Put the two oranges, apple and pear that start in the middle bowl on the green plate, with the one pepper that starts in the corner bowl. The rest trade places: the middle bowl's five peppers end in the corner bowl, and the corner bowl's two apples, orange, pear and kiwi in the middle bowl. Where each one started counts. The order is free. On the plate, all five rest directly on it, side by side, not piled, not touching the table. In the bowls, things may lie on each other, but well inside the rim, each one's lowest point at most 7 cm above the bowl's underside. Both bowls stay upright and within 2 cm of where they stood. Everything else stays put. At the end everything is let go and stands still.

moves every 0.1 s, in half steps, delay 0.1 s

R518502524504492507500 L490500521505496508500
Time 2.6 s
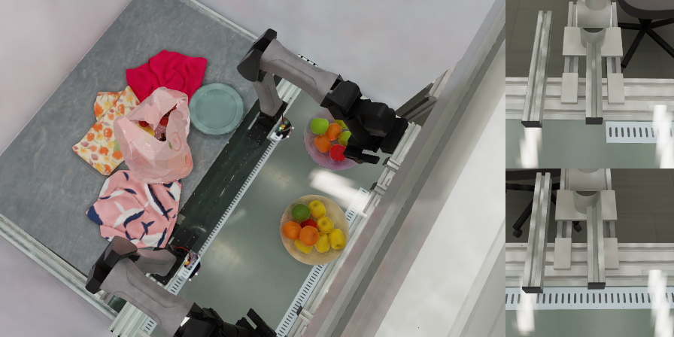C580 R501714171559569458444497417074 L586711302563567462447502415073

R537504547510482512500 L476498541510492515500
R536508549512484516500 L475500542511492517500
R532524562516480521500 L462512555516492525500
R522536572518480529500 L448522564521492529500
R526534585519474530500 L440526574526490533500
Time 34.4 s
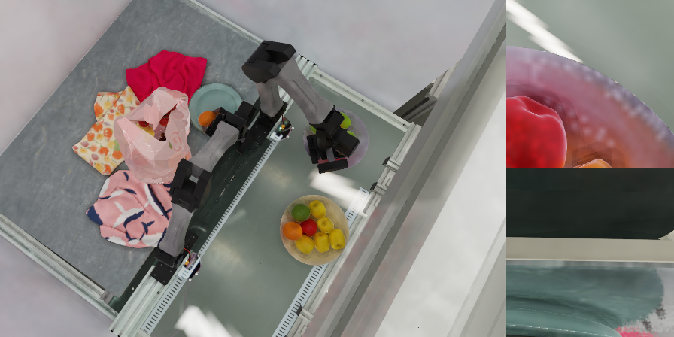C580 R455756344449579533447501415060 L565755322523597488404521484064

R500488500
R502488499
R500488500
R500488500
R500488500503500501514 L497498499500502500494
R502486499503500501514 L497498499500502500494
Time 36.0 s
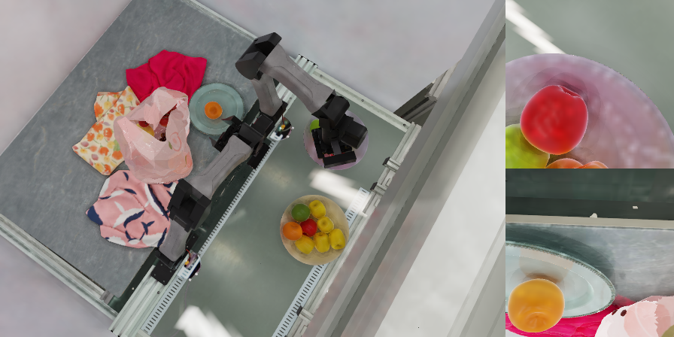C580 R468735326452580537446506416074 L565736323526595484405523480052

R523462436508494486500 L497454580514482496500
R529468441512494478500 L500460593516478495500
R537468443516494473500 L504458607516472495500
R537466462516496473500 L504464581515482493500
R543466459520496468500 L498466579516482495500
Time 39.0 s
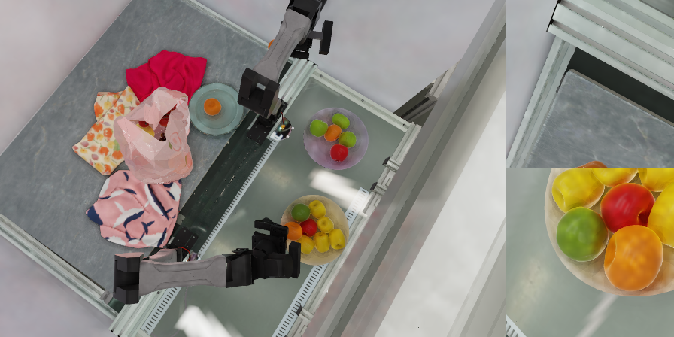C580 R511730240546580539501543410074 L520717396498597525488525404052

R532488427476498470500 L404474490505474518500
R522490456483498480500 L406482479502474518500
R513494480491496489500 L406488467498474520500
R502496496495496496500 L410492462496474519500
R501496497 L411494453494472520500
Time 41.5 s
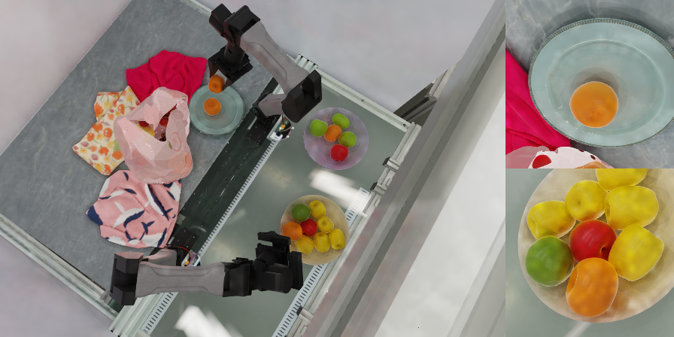C580 R516730231554578532508534406074 L470717362472596495568516429052

R500496500 L492500491494500506500
R500496500 L491500494494500506500
R499496498 L493500493494500506500
R500496500 L493500493494500506500
R500496500 L492498491497500507500
R500496500 L492498491497500507500
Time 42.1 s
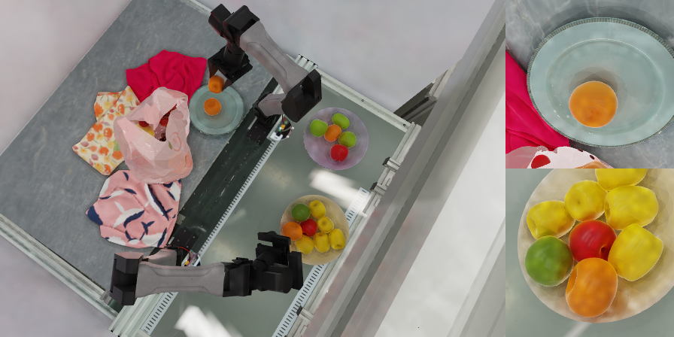C580 R516730231554578532507533406074 L470717362472596494568516429052

R500496500 L492498491497500507500
R500496500 L493498493497500507500
R500496500 L493498493497500507500
R500496500 L493498493497500507500
R500496500 L493498493497500507500
R500496500 L493498493497500507500
R500496500 L493498493497500507500
R500496500 L493500493497500507500
L494500494496500505500
L495500496
L496500498
hold
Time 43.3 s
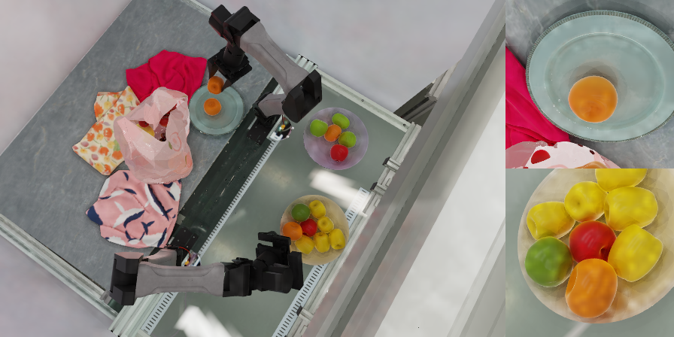C580 R516729231555577532508533406074 L470717361470595493568516429052

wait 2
R519514512507502515500 L502526511500496493500
R538528523511502529500 L507552522498490482500
R564548526509504525500 L512568526497484476500
R565574528507506522500 L518570529497478473500
R555582527504506517500 L524566530501476476500
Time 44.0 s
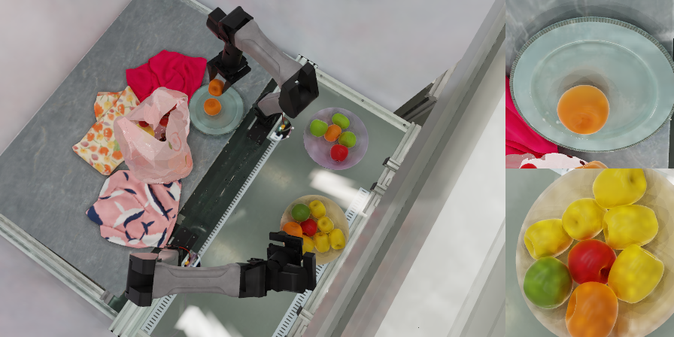C580 R524730232550580532504535407074 L470723362478597487572507431052

R548582527502506511500 L533568526501474476500
R546586528502506506500 L539576525499470472500
R532574525502506503500 L536566520498474475500
R527572523 L533570515500474478500
R522572519 L531574511500476481500
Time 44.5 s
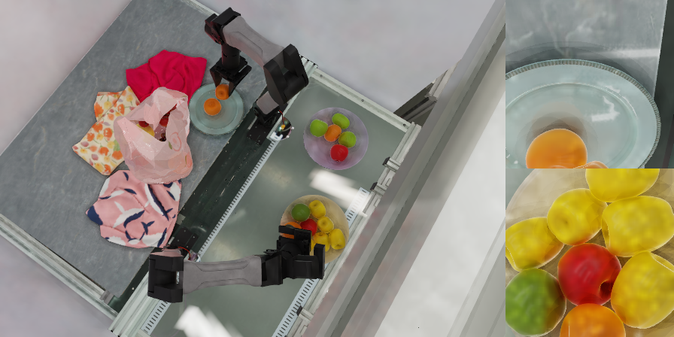C580 R529741237545583532501536407074 L474736364494598479580492441052

R518568517 L529570508501480483500
R513570517502502506500 L520566509501486487500
R511566517502502506500 L511556510506490494500
R508564516502502506500 L506550510507494496500
R504560514502502506500 L504540510507496496500
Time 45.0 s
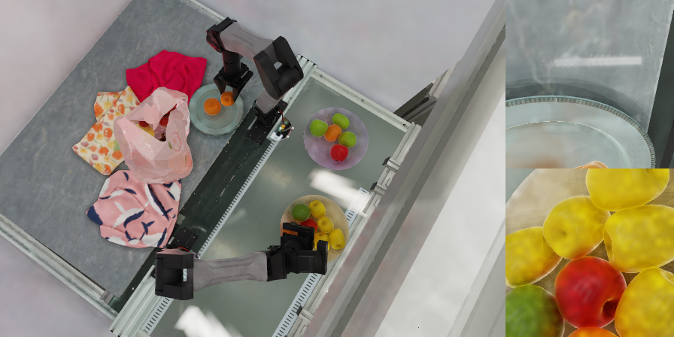C580 R533746239547582532501536407074 L477747363502597475582484446052

R499548510502502506500 L503532508505496497500
R498538508502500506500 L502528506
R497530507 L502528503
R496526505503500505500 L503526501501498497500
R496522505 L503524501
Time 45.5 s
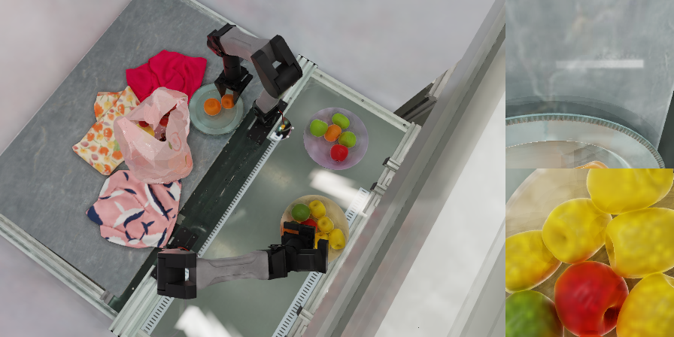C580 R534747239547582532501536407074 L477752362502597476583485447052

R497522507 L506514506
R497522507 L505504508505498497500
R496522505 L505500508
R496522505 L507500507
R497522507 L507500507
R497522507 L507500507
R496522505 L507500507
R496522505 L507500507
R496522505 L505500508
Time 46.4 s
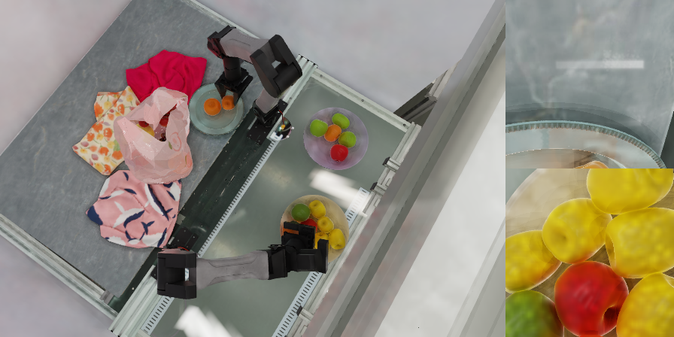C580 R534747239547582532501536407074 L477754362502597477583485447052

R497522507 L504500507
R497522507 L502498506
R496522505 L500498504
R496522505 L500498504
R497522507 L500498504
R496522505 L500498504
R496522505 L500498504
R496522505 L502498506
R497522507 L502498506
R497522507 L499498506
R496522505 L499498506
R495530508504500507500 L499498506
R495538510507500507500 L499498506
R495542510507500507500 L499498506
R493540511507500507500 L499498506
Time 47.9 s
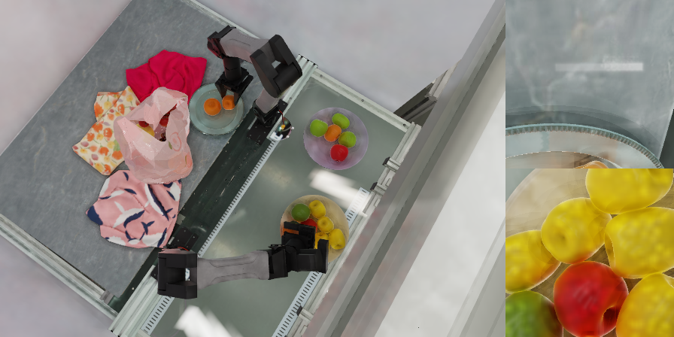C580 R534748239547582532500536407074 L477754363503597477583485447052

R493534511507500507500 L499498506
R495528510506500506500 L499498506
R497516507504498502500 L499498506
R498504504501498502500 L499498506
R498504504 L499498503
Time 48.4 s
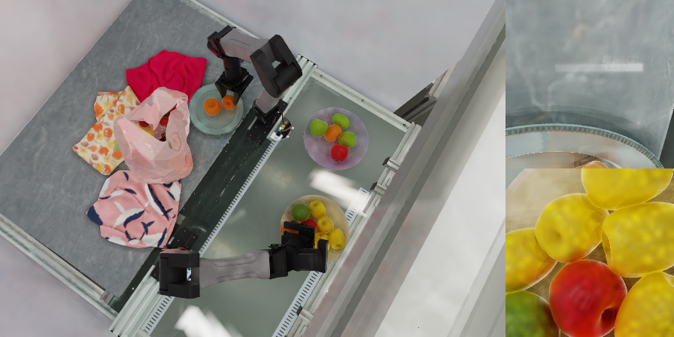C580 R534750240546583532500537407074 L477754363503597478583485447052

R498506504
R498506504
R498504504
R498506504
R498506504
R498504504
R498504504
R498506504
R498504504
R498504504
R498506504
R498506504
R498506504 L498498501498500501514
R498506504 L498496501498500501513
